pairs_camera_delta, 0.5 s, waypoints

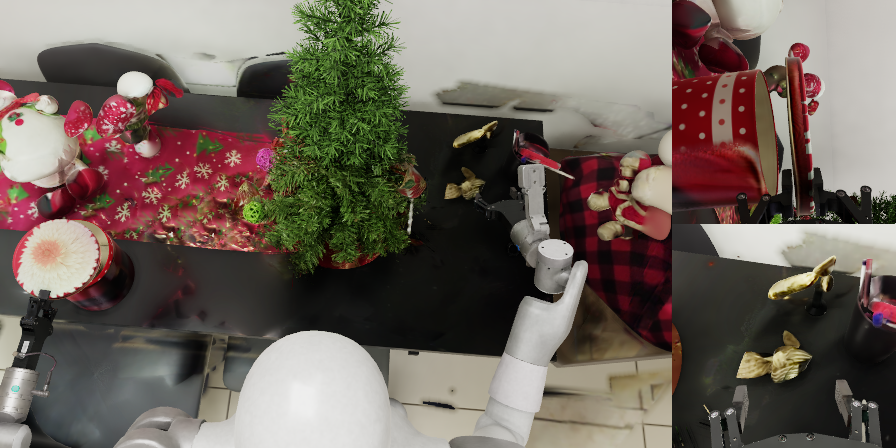R 346 -58 1256, -17 -54 83, 98 -17 9, 71. L -555 142 1117, 13 -92 37, 7 -36 -93, 15. Camera 1299, 2 -37 -93

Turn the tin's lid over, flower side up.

L: position x=+1 y=+5 z=+12 rotation rx=-0.7 ry=+2.1 rz=-0.4 grip=-15
